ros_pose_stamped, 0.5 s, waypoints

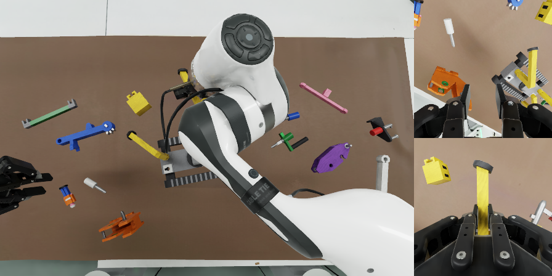R 662 37 173, 14 27 -95, 41 -89 -20, 17. L 416 365 268, 2 -37 -93, 80 -55 24, 34. Camera 462 0 748, 11 0 -99, 0 -100 0
right_pose: {position: {x: 0.6617, y: 0.0374, z: 0.1730}, orientation: {x: -0.967, y: -0.202, z: -0.098, w: 0.121}}
right_gripper: {position: 0.0167}
left_pose: {position: {x: 0.4164, y: 0.3653, z: 0.2678}, orientation: {x: 0.878, y: 0.440, z: -0.074, w: 0.174}}
left_gripper: {position: 0.0344}

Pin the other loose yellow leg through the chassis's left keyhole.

right_pose: {position: {x: 0.5833, y: 0.0252, z: 0.2621}, orientation: {x: -0.976, y: 0.061, z: 0.038, w: 0.206}}
right_gripper: {position: 0.0001}
left_pose: {position: {x: 0.4288, y: 0.3305, z: 0.2901}, orientation: {x: 0.963, y: 0.159, z: -0.032, w: 0.216}}
left_gripper: {position: 0.0345}
